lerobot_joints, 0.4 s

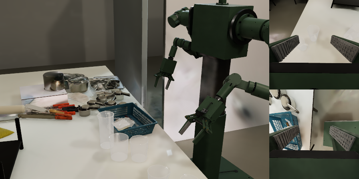R joints 65 -100 45 130 -37 -99 -61, 255 -306 185, 32 -2 -95, -95 6 -32, 85. L joints -82 -66 122 -126 16 70 -43, 584 421 239, 74 2 -68, 1 -100 -1, 85. Torso joints 368. Base. Camera 1283 1280 862, -43 -83 -34, -89 46 0
{"right_j1.pos": 64.8, "right_j2.pos": -100.2, "right_j3.pos": 44.8, "right_j4.pos": 129.9, "right_j5.pos": -37.2, "right_j6.pos": -99.1, "right_j7.pos": -61.2, "right_grip.pos": 100, "left_j1.pos": -81.9, "left_j2.pos": -66.4, "left_j3.pos": 122.5, "left_j4.pos": -125.9, "left_j5.pos": 16.3, "left_j6.pos": 69.6, "left_j7.pos": -42.9, "left_grip.pos": 100, "t1.pos": 368.0, "forward.pos": 0.0, "left.pos": 0.0, "turn_left.pos": 0.0}

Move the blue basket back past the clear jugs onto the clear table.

{"right_j1.pos": 64.8, "right_j2.pos": -100.2, "right_j3.pos": 44.8, "right_j4.pos": 129.9, "right_j5.pos": -37.2, "right_j6.pos": -99.1, "right_j7.pos": -61.2, "right_grip.pos": 100, "left_j1.pos": -81.8, "left_j2.pos": -66.4, "left_j3.pos": 122.5, "left_j4.pos": -125.9, "left_j5.pos": 16.3, "left_j6.pos": 69.6, "left_j7.pos": -42.9, "left_grip.pos": 100, "t1.pos": 368.1, "forward.pos": 17.1, "left.pos": 10.7, "turn_left.pos": 0.4}
